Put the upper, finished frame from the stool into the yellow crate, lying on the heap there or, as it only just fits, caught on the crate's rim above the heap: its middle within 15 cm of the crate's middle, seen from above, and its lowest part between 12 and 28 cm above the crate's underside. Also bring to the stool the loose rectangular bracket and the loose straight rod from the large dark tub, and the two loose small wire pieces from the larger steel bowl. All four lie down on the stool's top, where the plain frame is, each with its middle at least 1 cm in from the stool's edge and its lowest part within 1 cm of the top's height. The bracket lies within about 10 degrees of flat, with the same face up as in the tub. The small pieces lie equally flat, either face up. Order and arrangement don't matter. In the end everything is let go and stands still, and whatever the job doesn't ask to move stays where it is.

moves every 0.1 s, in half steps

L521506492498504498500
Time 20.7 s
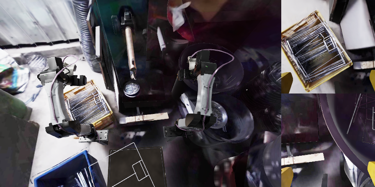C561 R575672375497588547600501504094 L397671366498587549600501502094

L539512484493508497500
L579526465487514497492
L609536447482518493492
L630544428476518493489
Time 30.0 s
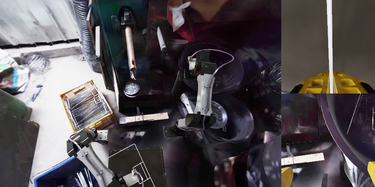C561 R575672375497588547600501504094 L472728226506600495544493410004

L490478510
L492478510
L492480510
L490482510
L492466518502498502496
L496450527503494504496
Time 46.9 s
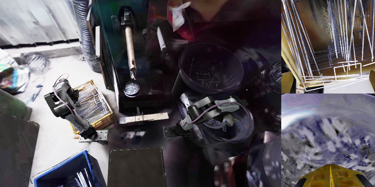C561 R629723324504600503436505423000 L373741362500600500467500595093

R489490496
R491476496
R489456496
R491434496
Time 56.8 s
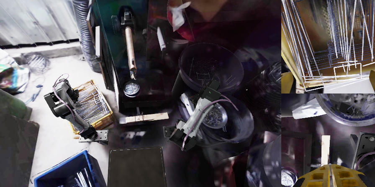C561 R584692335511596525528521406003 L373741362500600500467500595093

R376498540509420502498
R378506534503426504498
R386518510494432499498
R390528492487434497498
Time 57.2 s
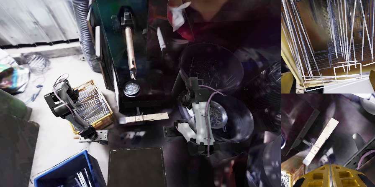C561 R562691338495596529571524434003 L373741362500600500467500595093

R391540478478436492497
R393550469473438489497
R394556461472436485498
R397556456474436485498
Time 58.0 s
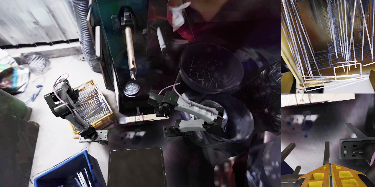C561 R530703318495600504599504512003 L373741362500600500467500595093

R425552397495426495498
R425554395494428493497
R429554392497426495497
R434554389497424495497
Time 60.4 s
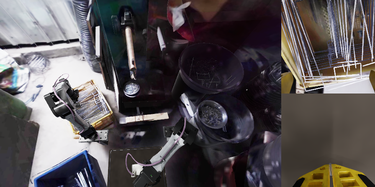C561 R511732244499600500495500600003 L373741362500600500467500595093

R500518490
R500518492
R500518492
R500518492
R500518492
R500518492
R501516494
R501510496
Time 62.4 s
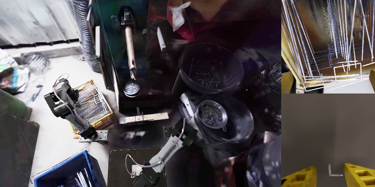C561 R511733244500600501495499600034 L373741362500600500467500595093

R502502498
R502502498
R500502498
R502490502
R503476505500504498500
R506458529500516498500
R507440552500528500500
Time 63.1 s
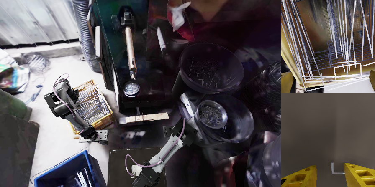C561 R511732243501600499498501600034 L373741362500600500467500595093

R512432596500548500500
R514430628502566498500
R522442653503580495500
R526454656504584491500
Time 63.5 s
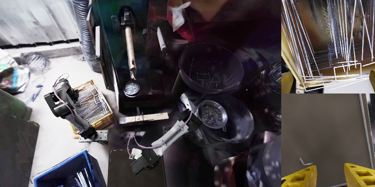C561 R509722260498600496531504595034 L373741362500600500467500595093

R530462655504586491500
R532462653504586491500
R539462649502586491500
R549462645502584491500
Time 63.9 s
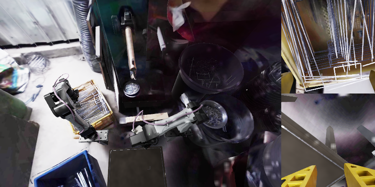C561 R509716284497600496571505570034 L373741362500600500467500595093

R567462637502584491500
R580462628501582494500
R595462621501582494500
R602462616499582494500
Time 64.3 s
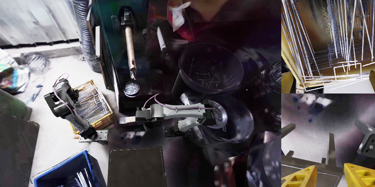C561 R516709307493600497595508529034 L373741362500600500467500595093

R605462611499580494500
R606464605497580495500
R609462592502576498500
R609458580504572501500
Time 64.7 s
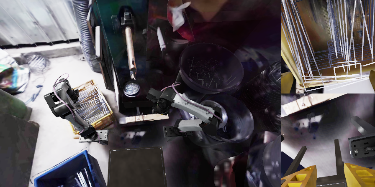C561 R530704327492600501597508479034 L373741362500600500467500595093

R614454558513566505500
R620454545520564506500
R627456533526564505500
R631458530529564502500
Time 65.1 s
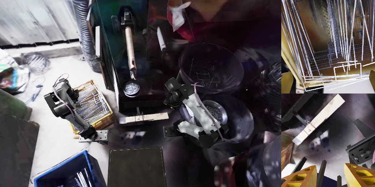C561 R548697337488598515578519441034 L373741362500600500467500595093

R629462522527564501500
R626466517524560499500
R622476497514560499500
R617486482506558499500
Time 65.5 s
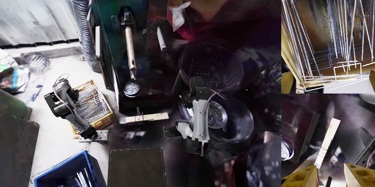C561 R571693341498596530544527414034 L373741362500600500467500595093

R613496462498556500500
R608504451490556500500
R607510447484556503500
R605514447482556504500
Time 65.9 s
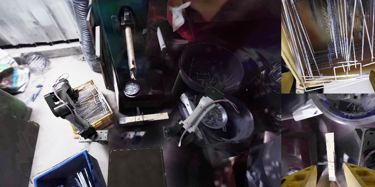C561 R591694334507597523505522403034 L373741362500600500467500595093

R606518460484558510500
R608522469484560512500
R610530487485562515500
R610536498486564519500
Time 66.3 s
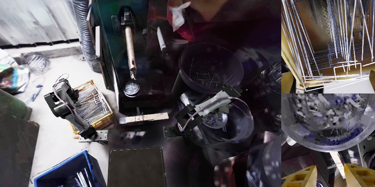C561 R609700332498599511471510405034 L373741362500600500467500595093

R597546506488560519500
R584548509489554515500
R558548512491540508500
R539548512495528503500
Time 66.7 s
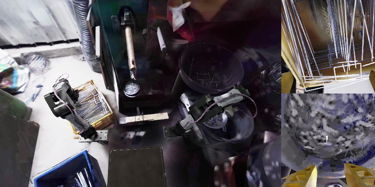C561 R622710335489599507448501415034 L373741362500600500467500595093

R524536507497516496500
R511532502497510496500
R501526496496506499500
R496520493
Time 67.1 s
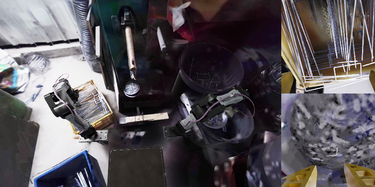C561 R626715336492599508444502417034 L373741362500600500467500595093

R494512491
R490508490
R487504488
R485504489
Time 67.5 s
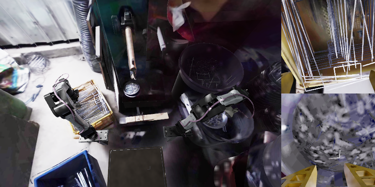C561 R627716337493599509443503418034 L373741362500600500467500595093

R485504489
R485504489495500503500
R485504489495500503500
R485504489495500503500
R485504487495500503500
R485504487495500503500
R487502488
R490498490
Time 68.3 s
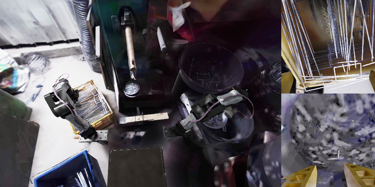C561 R626716336492599508443502418034 L373741362500600500467500595093

R490498490
R490498492
R490498492
R490498492
R492496491
R492496491
R492496491
R492496491
R492496493
R492496491
R492496493
R492496493
R492496493
R492502493
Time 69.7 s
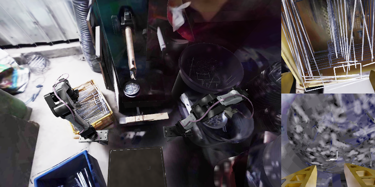C561 R626717336492599507443501418034 L373741362500600500467500595093

R491508494
R492506493
R497506495500498498500
R501506496
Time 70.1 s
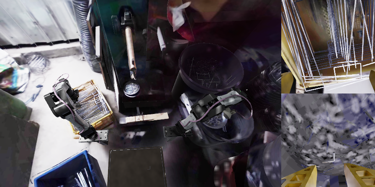C561 R624719335490599506443499418034 L373741362500600500467500595093

R499506496
R501506496499496496500
R501508496
R501506496
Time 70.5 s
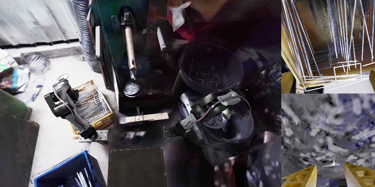C561 R624720335490599506443499418034 L373741362500600500467500595093

R501508496
R504510497
R502508498
R502508498
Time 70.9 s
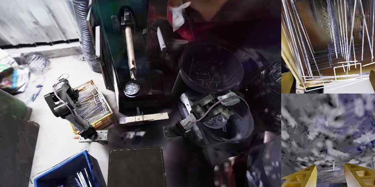C561 R624722335490599506443499418034 L373741362500600500467500595093

R504506497
R504508497
R502508498
R502510498
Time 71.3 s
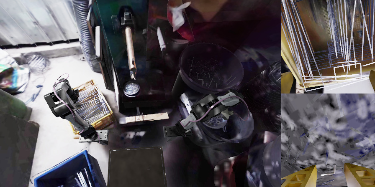C561 R624724335491599506443500418034 L373741362500600500467500595093

R502510498
R500500500500500500500
R500500500
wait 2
R502502502500500498476
R502504502500500498476
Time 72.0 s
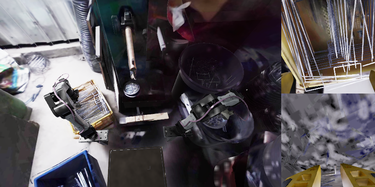C561 R624724335491599507443500418018 L373741362500600500467500595093

R502504500500500500475
R500504498500500500488
R498504498
R498504498
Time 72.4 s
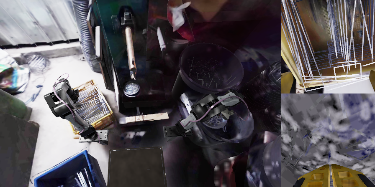C561 R625724335492599507443501418003 L373741362500600500467500595093

R498504498
R498492498
R498480498
R495458497
R491436496
R493442495
R489460494
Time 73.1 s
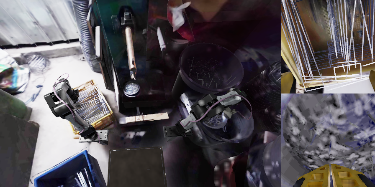C561 R625718336492599507443501418003 L373741362500600500467500595093

R486476493
R491482494
R495484497
R497484496
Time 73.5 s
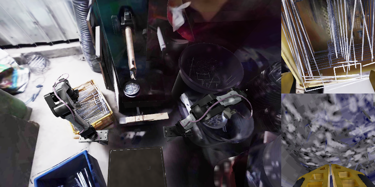C561 R624718335490599506443500418003 L373741362500600500467500595093

R498484498
R498484498
R498484498
R498484498
R498484498
R500484498
R500488498
R500494498
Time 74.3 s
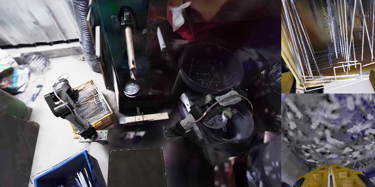C561 R624716335491599507443500418003 L373741362500600500467500595093

hold
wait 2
R487484495500496498498
R472468492501492496498
R446444485505478487498
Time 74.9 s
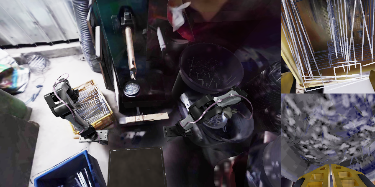C561 R623714334492599507443502418003 L373741362500600500467500595093

R424430479506462480498
R403428477509444476498
R395434477507432474498
R388450491508422480498
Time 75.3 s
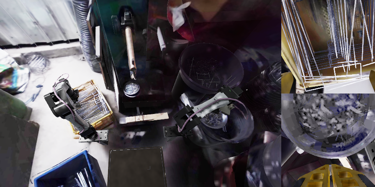C561 R607697331510598516468519407003 L373741362500600500467500595093

R384464504507414484498
R376482524509410494498
R369494538509408502498
R363502547508410507498
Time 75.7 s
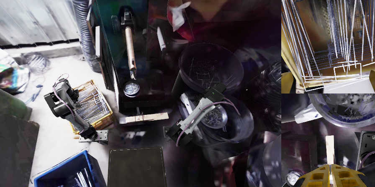C561 R587691334509596527518526405003 L373741362500600500467500595093

R363504549508414509498
R368512534500422508498
R373518518495430507498
R378530495484434503498
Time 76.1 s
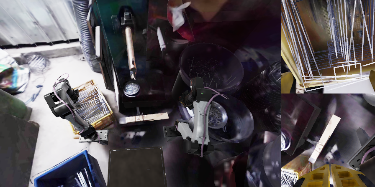C561 R566691338492595529559528425003 L373741362500600500467500595093

R383540479477438497498
R388546470470440492498
R389550466467440489498
R395554455470440486498
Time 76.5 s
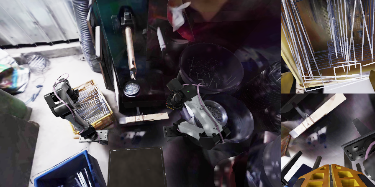C561 R544696331485599507590516459003 L373741362500600500467500595093

R398552442477436486498
R406552423485432489498
R412550410490430492498
R417554397494428491498
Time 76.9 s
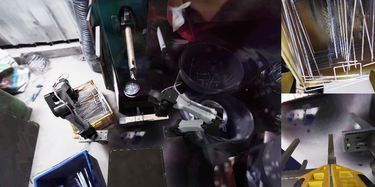C561 R530703317495600494600505501003 L373741362500600500467500595093

R418552390496428493498
R421554386496428493498
R423554385496428493498
R436548379497428495498
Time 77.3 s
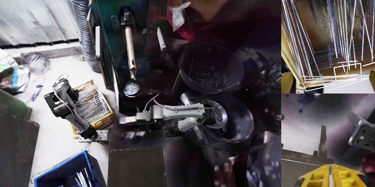C561 R519711298505600492590499544003 L373741362500600500467500595093

R444540371496424499498
R457528362495420505498
R468526357495418505498
R476526354495418503498
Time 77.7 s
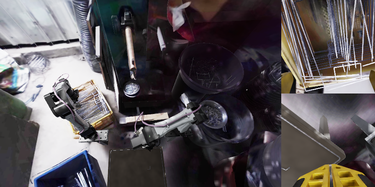C561 R515715279509599494566498575003 L373741362500600500467500595093

R480528353495416503498
R482528353496416501498
R485530352496416501498
R486538362496426501498
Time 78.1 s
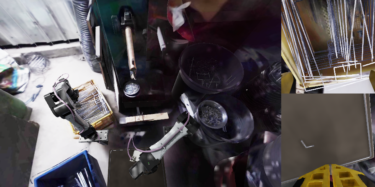C561 R514718252511599498522500598003 L373741362500600500467500595093

R490548375498434500498
R492562402500454500498
R491570416500470500498
R492566440500484502498
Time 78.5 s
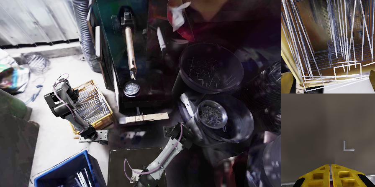C561 R513726236512599500499500600003 L373741362500600500467500595093

R490556453498492502498
R490544463498496502498
R490536469
R490532473
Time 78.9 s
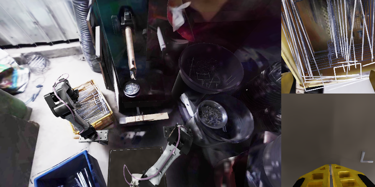C561 R513730232511599500496500600003 L373741362500600500467500595093

R496528478
R497524484
R497522486
R498520488
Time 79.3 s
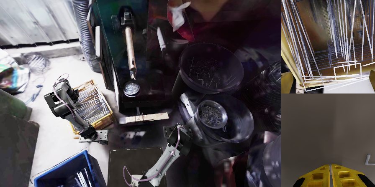C561 R513731231511599500496501600003 L373741362500600500467500595093

R498522490
R498522490
R498522490
R498522490
R498522490
R498522490
R498520492
R498520490
R498518492
R499514494
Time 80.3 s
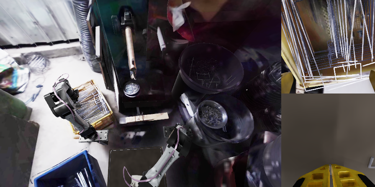C561 R512732231511599500496500600003 L373741362500600500467500595093

R499512494
R499512494
R499512494
R499512494
R499512494
R499512496
R499512496
R499510496
R499508496
R499508496
R499508496
R500508498
R500508498500498500528
R500508498500500500528
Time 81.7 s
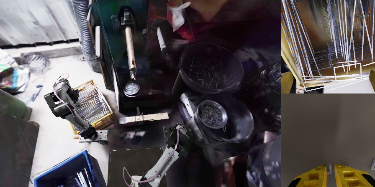C561 R512733230511599500496501600019 L373741362500600500467500595093

R500506498500500500520
R500506500
R502506500
R502506500
R501492506
R502478510
R500458537500506502500
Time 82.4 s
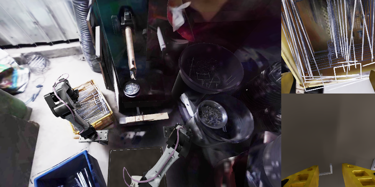C561 R512733230511599500496501600029 L373741362500600500467500595093

R497438564501512504500
R490424610501520506500
R484424648504528507500
R483436675508534507500
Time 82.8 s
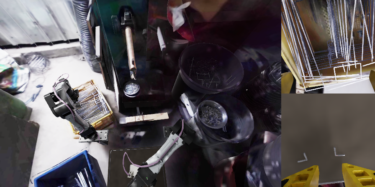C561 R510723241507600497506503600029 L373741362500600500467500595093

R484448679507532505500
R488452676507530505500
R489454674507528505500
R491454671507526505500
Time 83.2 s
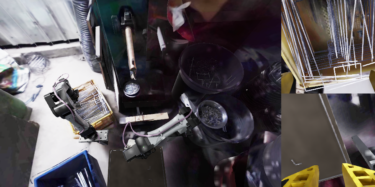C561 R503713272501600497531502595029 L373741362500600500467500595093

R495456671507526505500
R508458668507524503500
R522460663507522503500
R545460656507522503500
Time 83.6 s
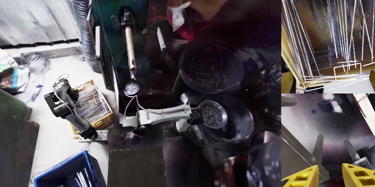C561 R501706300497600500550502587029 L373741362500600500467500595093

R560462651507520505500
R575464646507520505500
R585470642507520503500
R590472637506520501500
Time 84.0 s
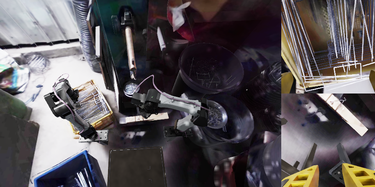C561 R511699326492600504566502575029 L373741362500600500467500595093

R591472632506518501500
R595460623511518504500
R596444617516516509500
R602432607520516510500
